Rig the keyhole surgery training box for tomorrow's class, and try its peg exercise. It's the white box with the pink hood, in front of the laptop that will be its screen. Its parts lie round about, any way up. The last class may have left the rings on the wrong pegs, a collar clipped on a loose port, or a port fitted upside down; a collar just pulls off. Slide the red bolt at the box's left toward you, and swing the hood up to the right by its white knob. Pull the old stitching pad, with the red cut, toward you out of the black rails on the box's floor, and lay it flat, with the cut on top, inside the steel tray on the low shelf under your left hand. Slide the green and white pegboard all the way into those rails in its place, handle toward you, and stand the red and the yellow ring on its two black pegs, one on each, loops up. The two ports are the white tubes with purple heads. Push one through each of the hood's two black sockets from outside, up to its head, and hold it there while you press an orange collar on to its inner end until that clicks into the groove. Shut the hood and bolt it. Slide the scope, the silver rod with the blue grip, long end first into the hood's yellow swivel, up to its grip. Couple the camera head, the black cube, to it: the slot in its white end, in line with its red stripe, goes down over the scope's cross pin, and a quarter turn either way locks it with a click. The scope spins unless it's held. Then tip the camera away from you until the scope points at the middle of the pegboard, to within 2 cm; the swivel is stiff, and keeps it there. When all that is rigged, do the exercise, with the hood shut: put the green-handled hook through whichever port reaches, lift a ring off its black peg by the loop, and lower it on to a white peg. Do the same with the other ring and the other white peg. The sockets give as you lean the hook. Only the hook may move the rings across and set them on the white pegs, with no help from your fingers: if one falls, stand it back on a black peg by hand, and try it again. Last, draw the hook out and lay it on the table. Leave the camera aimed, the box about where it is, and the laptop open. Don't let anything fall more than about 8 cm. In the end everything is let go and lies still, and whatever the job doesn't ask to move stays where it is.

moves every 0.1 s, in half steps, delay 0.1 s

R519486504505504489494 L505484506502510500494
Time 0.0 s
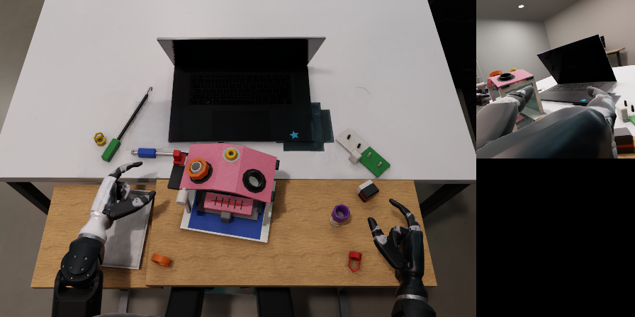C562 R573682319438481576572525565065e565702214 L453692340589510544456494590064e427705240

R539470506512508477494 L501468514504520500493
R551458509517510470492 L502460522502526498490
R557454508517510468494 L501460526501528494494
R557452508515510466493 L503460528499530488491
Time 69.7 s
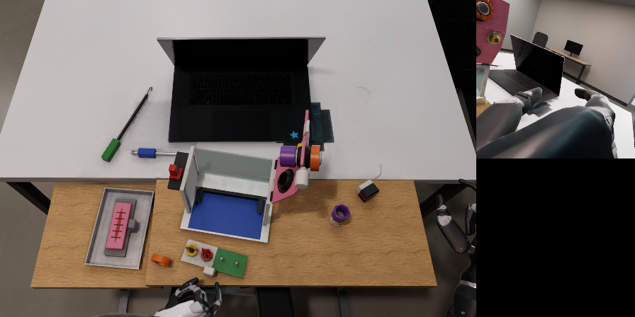C562 R598661322444493583579466551040e590693217 L487707289524538590597493477035e394690235

L500516500509506509500
L500514500509506507500
L500506502504504504500
L498502500
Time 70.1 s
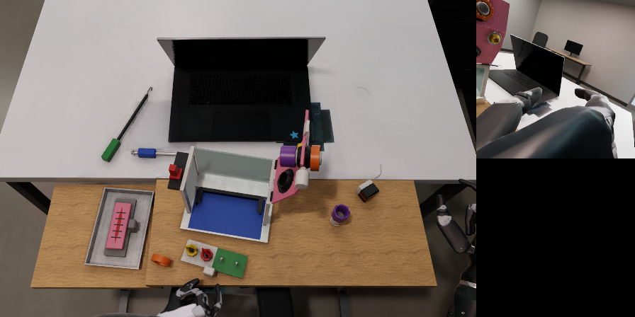C562 R598661322444493583579466551040e590693217 L487710289525534591596499474035e394690236

hold
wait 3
L503506514
L507510525
L508510535
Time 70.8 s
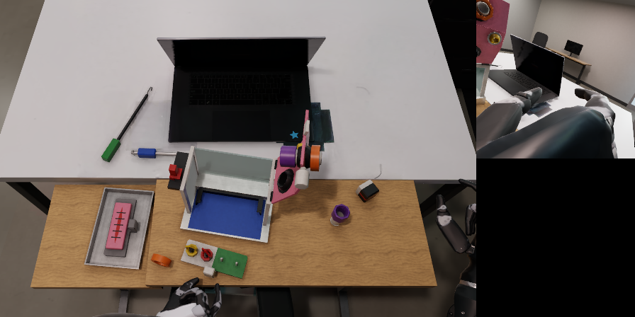C562 R598661322444493583579466551040e590693217 L487711290525534590596501473035e394690237

L510506535
L507504525
L503500514502498498462
L501498506500498498462
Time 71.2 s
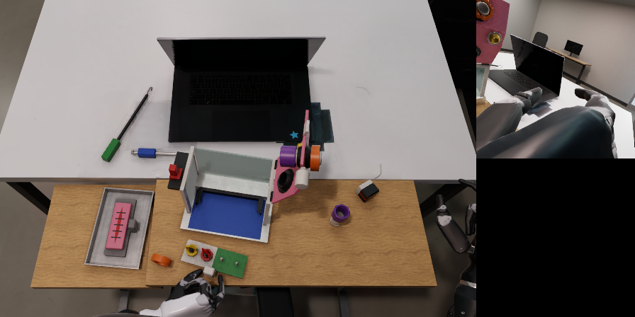C562 R598661322444493583579466551040e590693217 L488713295526534590596501472028e396691240

L500498504500500500484e499498508
L500496504500500500484
L500496504500498500484
L500476502
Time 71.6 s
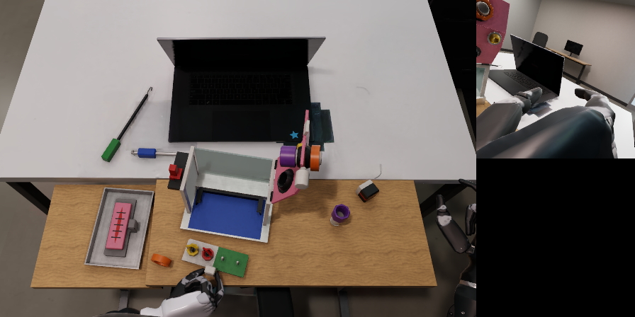C562 R598661322444493583579466551040e590693217 L488713295526534590596501472021e396690241

L498456502
L502460500
L500478504
L498496502
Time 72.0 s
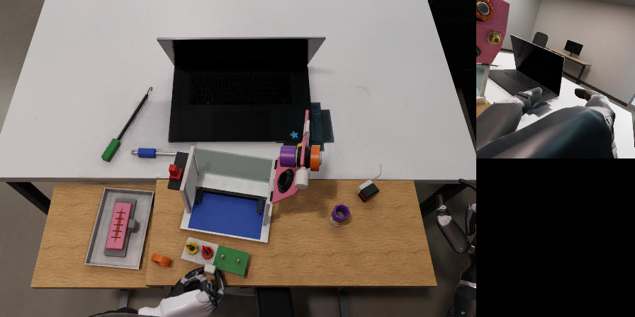C562 R598661322444493583579466551040e590693217 L489708295526535590596500472021e395690242

hold
hold
hold
hold
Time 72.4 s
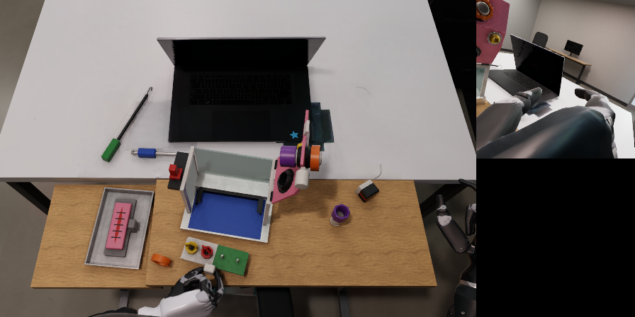C562 R598661322444493583579466551040e590693217 L488707295525534590596500473021e395689243

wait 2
L514486521502500498490
L526474540
L526482554502496496490
L520498554502494498490
L513512545500492500490
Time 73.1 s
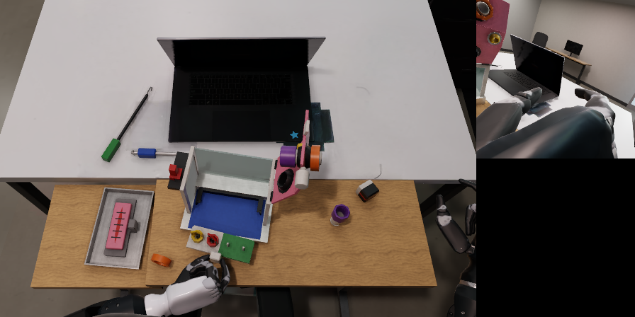C562 R598661322444493583579466551040e590693217 L492705303524534591597500475021e399690248

L510508535500494500490
L506504519
L506502518502496500490
L506506518
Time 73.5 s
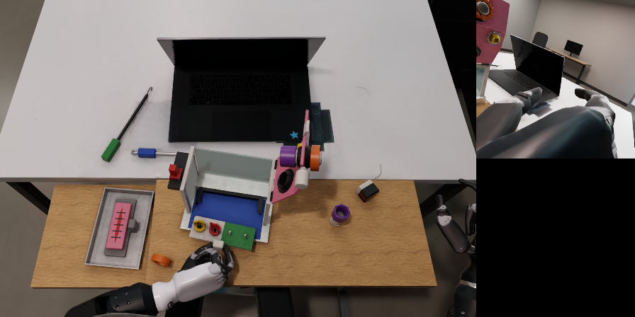C562 R598661322444493583579466551040e590693217 L493707308521535591597500477021e402691251

L506504518500496498490e508498515
L504504518e506496516
L504504516500496500490
L505506514
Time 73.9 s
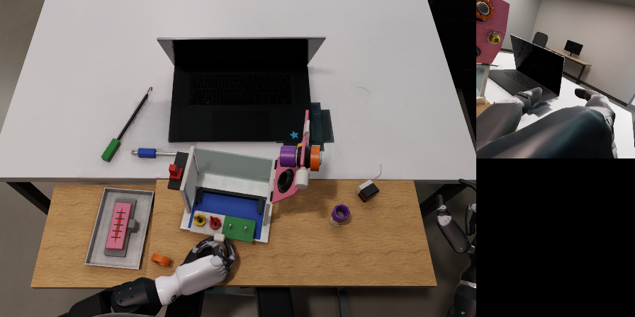C562 R598661322444493583579466551040e590693217 L493707312518534592598500481021e403691253

L505504512
L505502508
L502502502
hold
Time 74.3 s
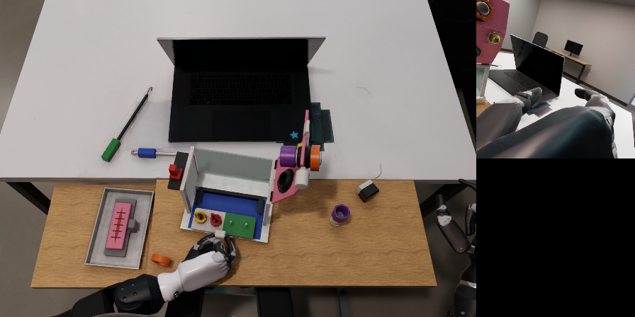C562 R598661322444493583579466551040e590693217 L494708313517534592598500482021e404691254

hold
hold
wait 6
L505506506
L505512510498500498490
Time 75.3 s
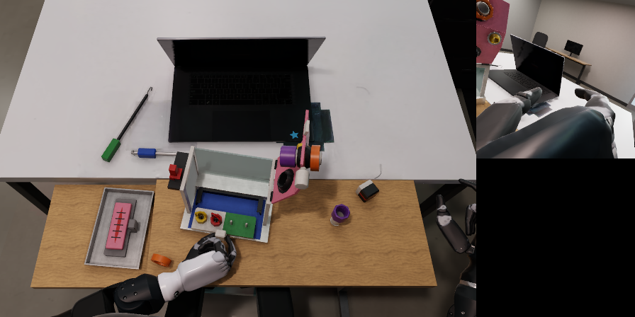C562 R598661322444493583579466551040e590693217 L494708314517534592598499482021e404692254

L505510510
L503504512
L503500514
L501502514
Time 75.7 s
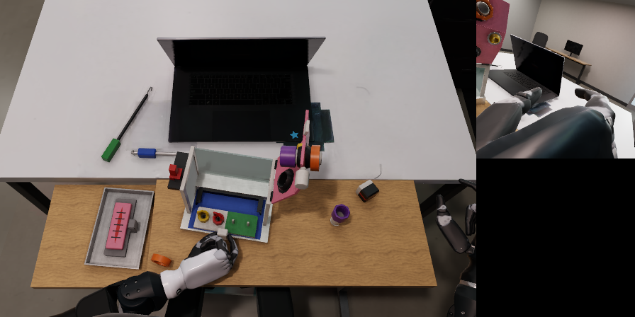C562 R598661322444493583579466551040e590693217 L495710315518535592598499481021e406692255

L501502514
L502502516
L500502516
L499502512
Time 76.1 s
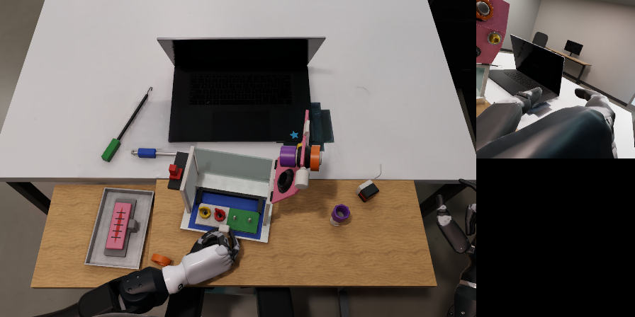C562 R598661322444493583579466551040e590693217 L496710317518535592598498481022e407692256

L499502506
L499502506
L498502504
L498502504
L498502504
L498502504
hold
L498500504
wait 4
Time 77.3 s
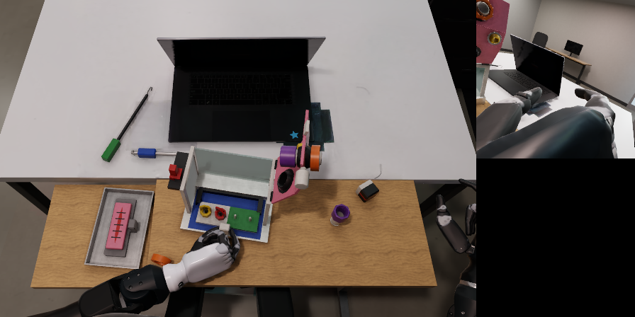C562 R598661322444493583579466551040e590693217 L496710318519535592598498481022e407692257

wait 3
L499500514
L500500524
L501500530
L502498520
L501498512
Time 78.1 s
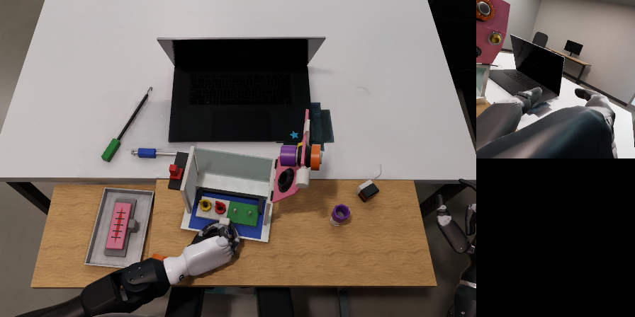C562 R598661322444493583579466551040e590693217 L496710322518535592598498482022e408691259

L501498512
L501498514502498502490
L502498516
L501498514
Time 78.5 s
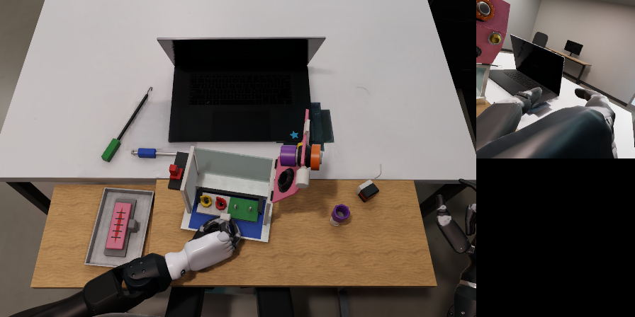C562 R598661322444493583579466551040e590693217 L496710324517535592598498482022e409691260

L499498508
L499498506
L499500506
L499498506
L497498506
L497498506
L496498504
L497498506
L499498506
L498498504
L498498504
L498498504
L498498504
L498498504502500500522
L498498504502500500522
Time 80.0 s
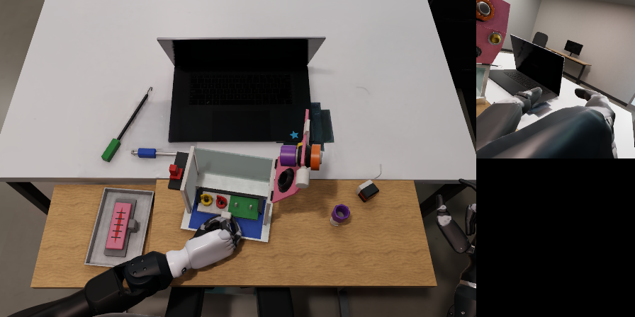C562 R598661322444493583579466551040e590693217 L496710325518535592598499482022e410691261

L496500504500500502517
L500498498500500500505
hold
hold
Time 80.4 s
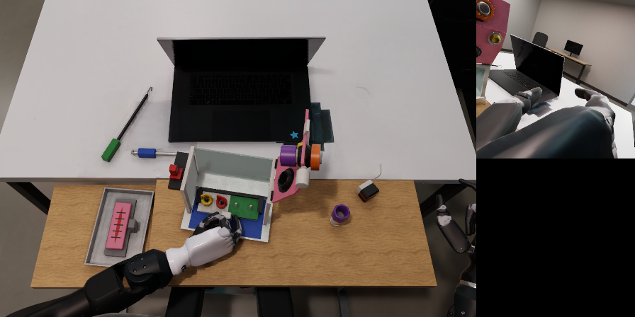C562 R598661322444493583579466551040e591692218 L496710326517535592598499483033e409691261

hold
R485512510491492491500 L493490475
R472526519484486480500 L487480449502502500500
R472526521481484476500 L470472441505506493510
R478520518484486480500 L454472444509508489510
R482518516486488479500 L447470449511508487507
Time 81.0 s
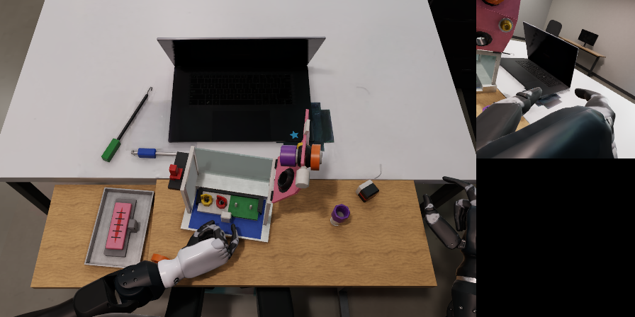C562 R593666325438507578571464560040e594690219 L493704318520532593598495480038e404690257

R489512509493492487500 L465484467507504493500
R489512509493492487505 L459488470508504495510
R483518510488490483505 L450484463510506495510
R477520512486486481500 L435484456512506495507
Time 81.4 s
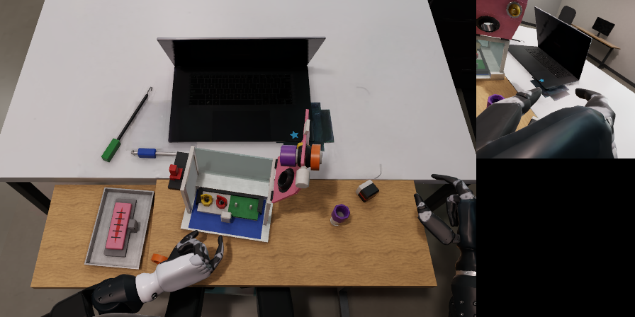C562 R590669327434518573564462567042e597687220 L485700311526524593596490475045e396687250

R489510509491492487500 L457494470508504497500
R491512509493492487500 L455504472504502504510
R485518508490490483500 L444506467507502505510
R481522508486488481500 L430506463507502505506e460476440
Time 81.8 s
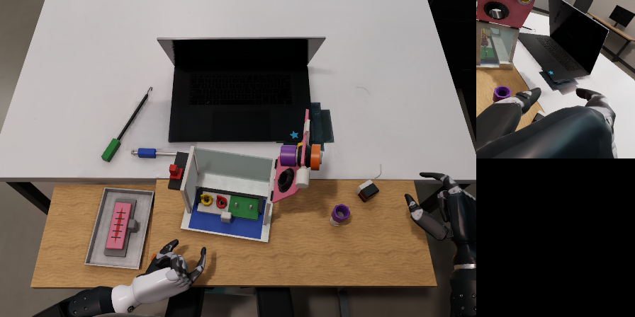C562 R587673329432529567555461573042e601685222 L476698305529518594595490472053e388683243

R486510505491492487500 L451510475e479492448
R491510507493492487500 L453520475501500506500
R485518508488488483500 L447528469499502510500
R483522508486486481500 L436538464497502514500
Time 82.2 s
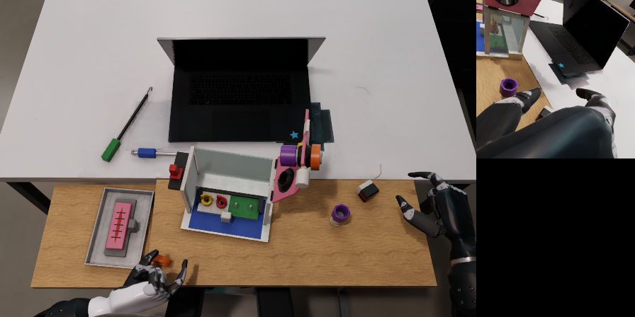C562 R584676330431541560547462580042e604682225 L466699299531516594595494470055e383680234

R483522508486486477505 L455556476491502513500e494500456
R481524508485484473505 L479572488485500512500e515522466
R484516506490488481500 L492558497487496507500
R486516505488488479500 L498526496494500503500
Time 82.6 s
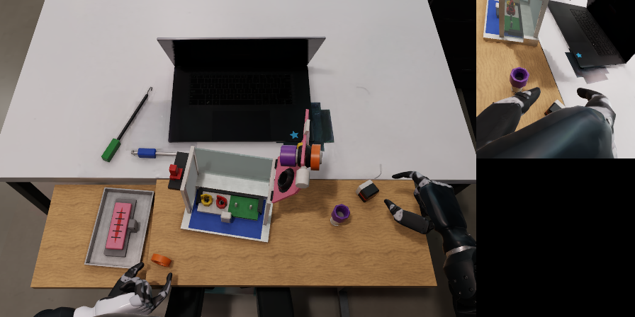C562 R579681331432556548533464587045e607678229 L459709295530524592595499469055e381679228

R482528504483484474500 L500506498
R480528502481482472505 Le511512485
R480526502483482472505 Le512514481
R482526502483482470505
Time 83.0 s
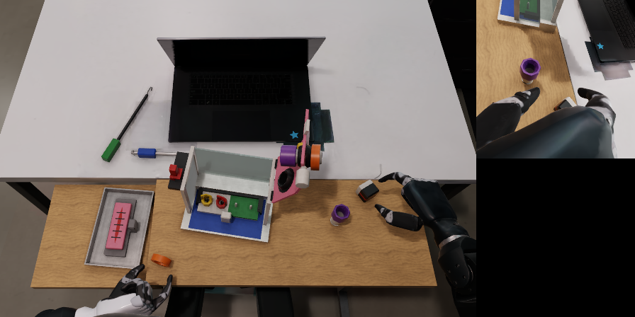C562 R575688331438571534518471594046e610673233 L459711295531525592595500468055e382680227

R482526502483482470500
R482524500483480472500
R482524498483480472500
R482524498485482471500 Le509510487
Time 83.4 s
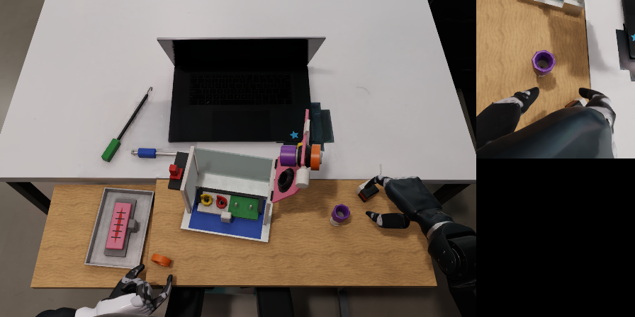C562 R571695330450585516501482598048e611668240 L459711295530526592595500469055e383681226

R480520498487484473500 Le511512485
R484512500490488481500
R486508499493492487500
R488508499495494488500
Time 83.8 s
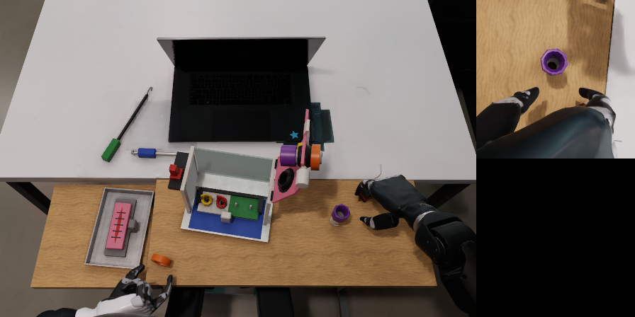C562 R569699329464593504489492599048e611665246 L459711295530526592595500469055e384683224

R488510497495494490500
R485510495495494490500
R487510495495494490500
R487510495495494492500
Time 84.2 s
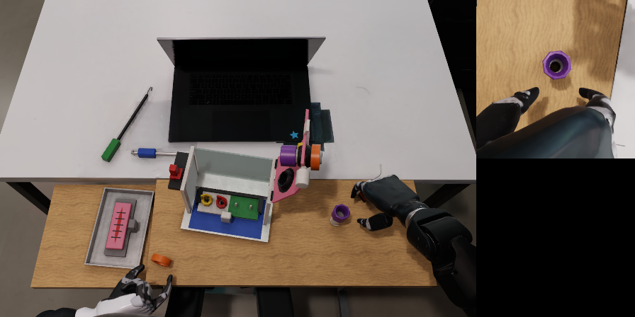C562 R567702328471596498485498599048e610664249 L459711295530526592595500469055e384683224

R490508497497496492500 Le507508491
R494504499 Le507508491
R496500500
hold
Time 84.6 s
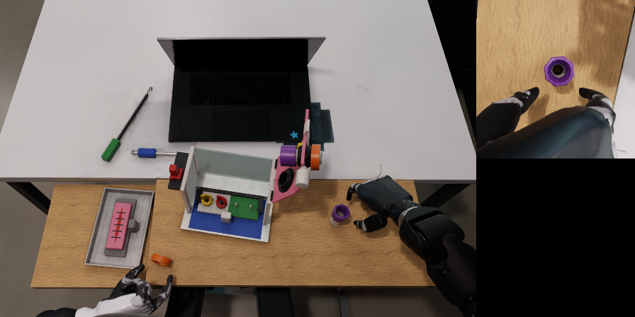C562 R565703328474596497484499599048e609664250 L459711295530526592595500469055e385684223

hold
hold
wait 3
R488504497 L505504514
R474508497 L509508525
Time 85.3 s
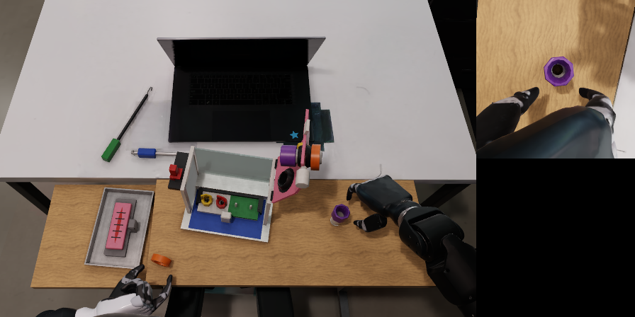C562 R565703328474597497484499599048e609664251 L459712295530526592595500469055e385684223

R461508494498496502500 L512508535
R463508494 L512506535
R476504496 L508504523
R488502499502500500460 L505502512500500500460
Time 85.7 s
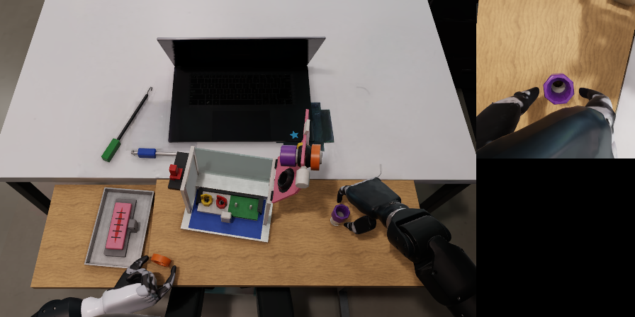C562 R560704327474596495483500598048e607666252 L460713301530525592595500469055e388686227

R496500498500500500460 L504500502500500500460
R498500498500500502471 L502500500500500500466
R498500498500500502471 L502500500500500498466
R500500498500500500471 L500500500500498498466
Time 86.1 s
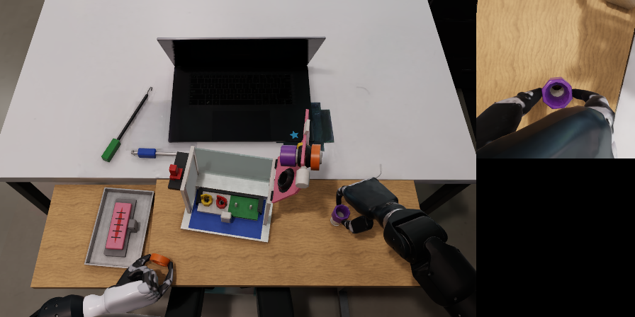C562 R559704327474597496483500599034e606666252 L461713302530525592595500469040e388686228

R498478498 L500478500
R500456500 L502456500
R498462502 L500462500
R505478508 L496484502
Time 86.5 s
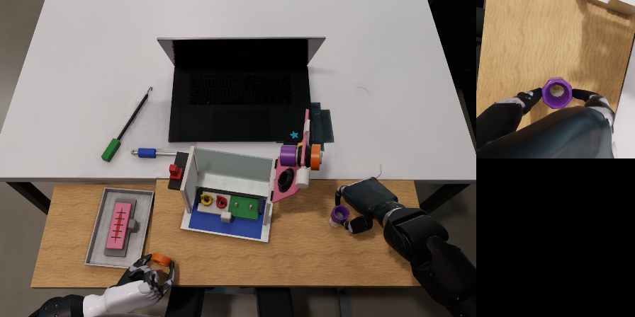C562 R558701326474597495482500598034e607665253 L462709301531525592595500468040e387685228

R502494502 L496498502
L496498502
L496498502
L496498504
L496500502
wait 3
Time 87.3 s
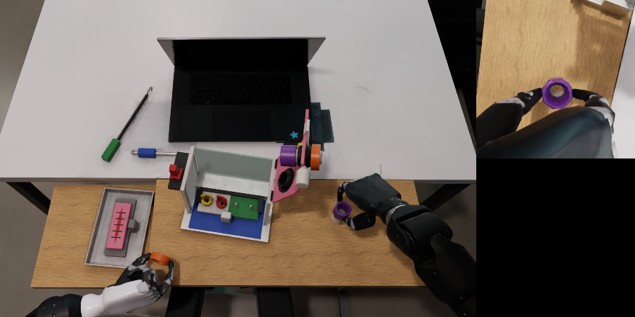C562 R559699327474597496483499598034e607665253 L462708301531525592595500469040e386685228

hold
R492496503495504515490 L494482523495492488490
R485492508493510529490 L489464547488482477490
R487492511491514535490 L484456560487478473490
R483496508490514537490 L488452560489478471490
R484500506490514535490 L490454557489480471490
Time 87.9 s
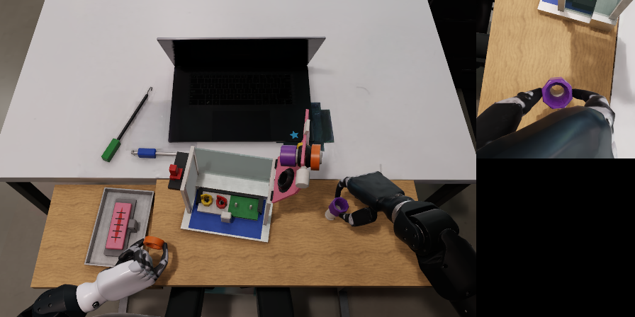C562 R556696328456590494489502599034e606666253 L458702310523530593597483482040e387686230

R482500506490514535490 L490454555489482469490
R484500506490514537490e473538491 L490452555489484469490
R484502506490514537490e471540489 L492450555489484469490
R482504504488512537490 L494450555489486467490
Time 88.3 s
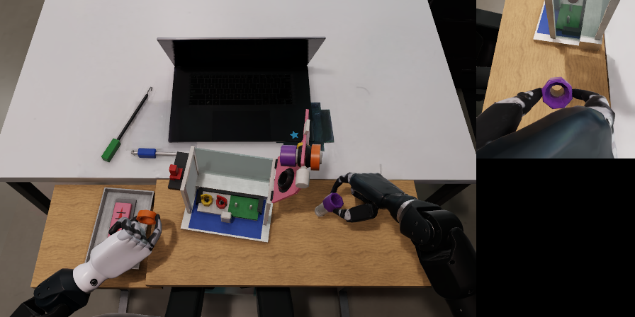C562 R553694330435576493497506600034e603671252 L455694321517535592592461498040e391688233

R482504502488512537490 L497450553486486465490
R486500503490512537490 L501448552487490467490
R486500503490512537490 L505448550487492467490
R488502503490512537490 L509444547486494465490
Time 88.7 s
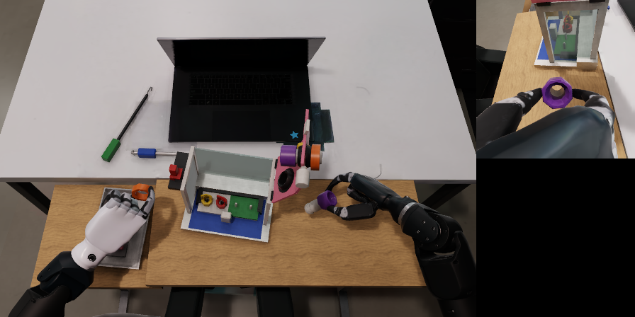C562 R550693331416554494502515599034e598677250 L453684332517543589578440514040e395691240

R488500503490512537490 L515444545486496465490
R488500501490512537490 L520444542486498465490
R488500501490512537490 L524444542486500465490
R490502501490512537490 L528446537484504465490
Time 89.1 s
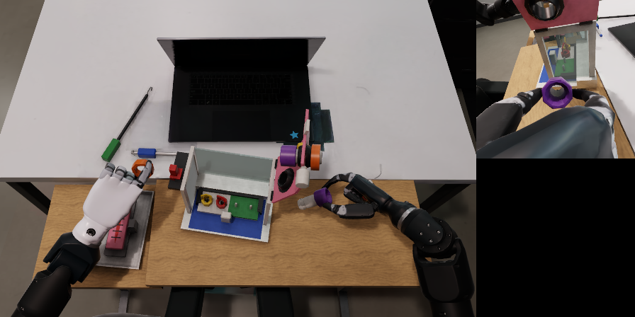C562 R548691331406533497504521598034e594681248 L455677340524548584563426524040e400692246

R490502503488512537490 L530446535484506465490
R492502503488512537490 L533448531483508468490
R492502501490510537490 L535452529483508470490
R492502501490510539490 L539454524483510472490
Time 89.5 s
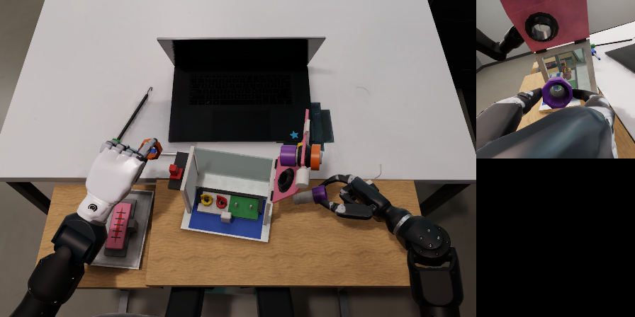C562 R547689332400508502504529596034e589686247 L460668346539552576546417533040e406692255

R492502501490510539490 L542458520481512470490
R492502499490510539490 L546464515479514472490
R492502499490510539490 L547468511477514474490
R494502499490508537490 L549476507477516476490
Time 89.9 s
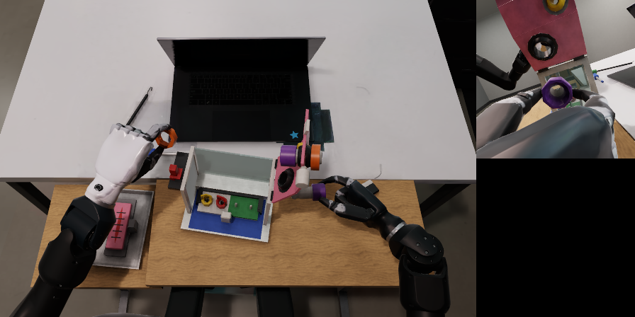C562 R546687332402482508501535594034e583690245 L468662349556554563533416543040e412691262

R494502501490508539490 L551478503477518476490
R494500499490508539490 L552486499476518478490
R492500499490508539490e468518483 L554488495476518478490
R492500497492508539490e470518483 L557492490474520481490
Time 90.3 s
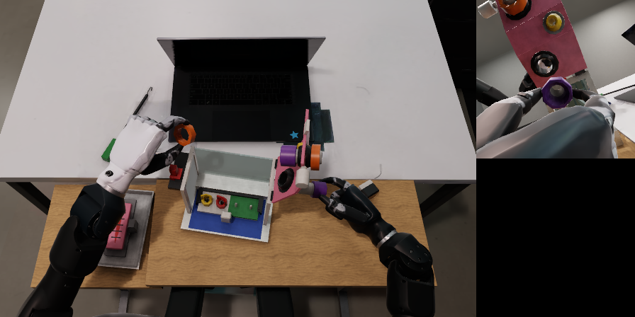C562 R545685332411458514496540592034e576694243 L478660349571554545526420555040e417690267

R494504497492508537490 L557496488474520481490
R491504495490508539490 L557498486474520483490
R491502495490508539490 L557502484472522483490
R491506495492504523490 L558502480472522485490
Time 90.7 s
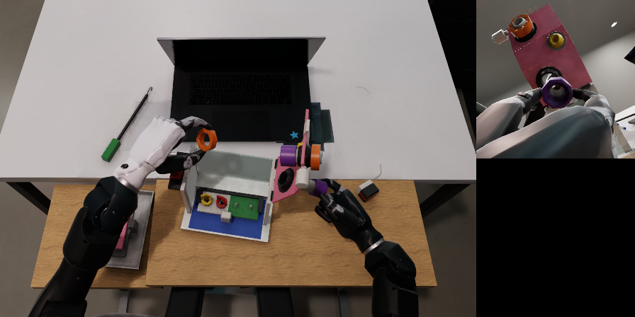C562 R544684332425437521489542590034e570697241 L488660346583551523525429566040e423690271

R494508497495502509490e501504488 L558504480474522485490
R500506498e513500493 L560506476474522485490
R502506498 L562510474472522485490
R504506498 L559512472473522487490
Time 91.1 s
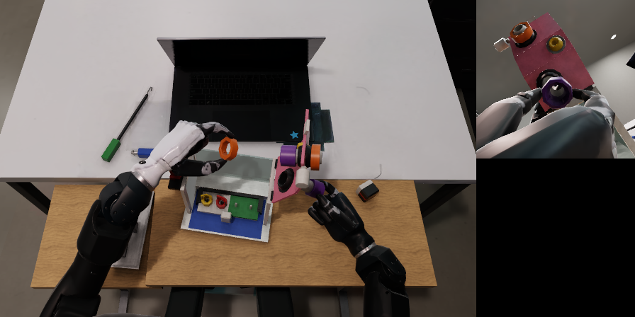C562 R543684332431432523486544589034e568698239 L498661342590543501528440575040e429690273

R502504498 L555512472475520490490
R500504498 L542510480481514492490
Re516496496 L535508484487512493490
Re520496498 L531510485489510495490
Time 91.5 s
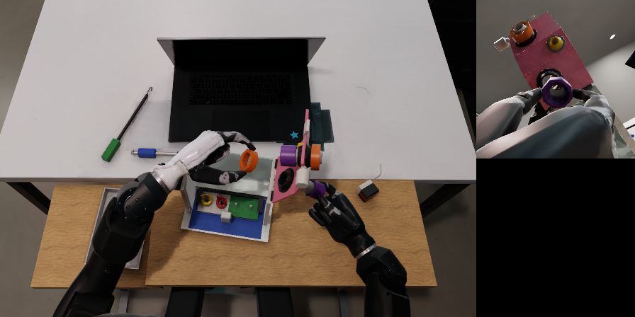C562 R543684332431432524487544589034e568698239 L507664337592536484533450580040e434691274

L527508487490508497490
L523506488492506497490
L519506490494504497490
L517506490494504497490
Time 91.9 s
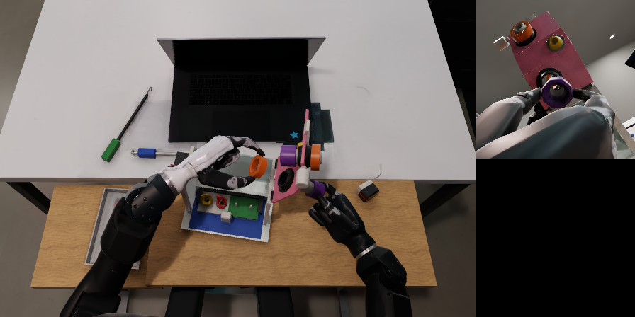C562 R543685331431432524487544589034e570697239 L511665335592532478536453581040e437691273

L517508492494504497490
L517508492494506499490
Re516496500 L515506492494504499490
Re516496500 L510504495
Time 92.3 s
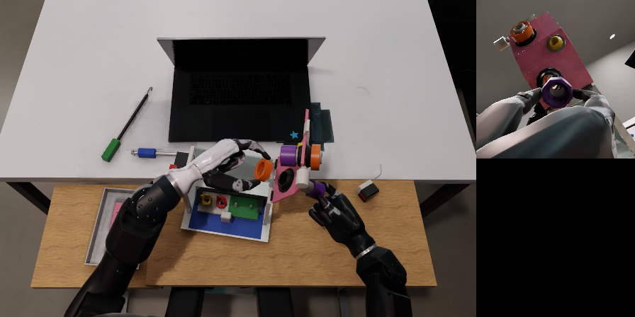C562 R543684332431432524487544589034e571697238 L514666334592530474537456582040e439692273

L506502495
L504500498
L504500498
L504500500
L504500500
hold
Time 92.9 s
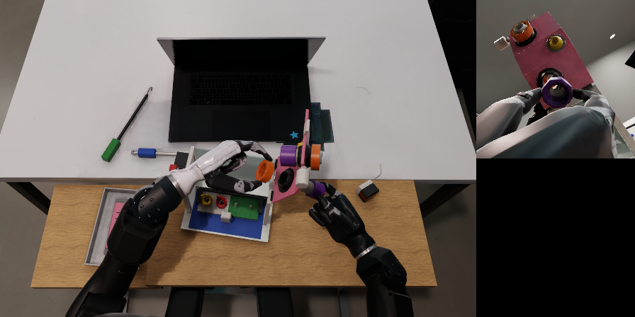C562 R543684331431432524487544589033e572697238 L514666333592529473537457582040e439692273

hold
hold
hold
R498494496
R495490490502498500490
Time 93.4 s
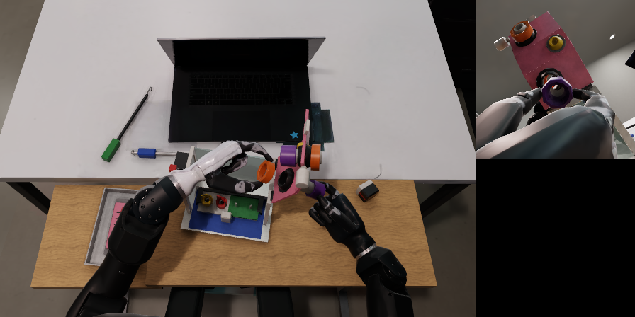C562 R543684331431432524487544589033e573697238 L515666333592529473538457582040e439692273

R495486486
R493488487
R493486489
R493486489e517498486
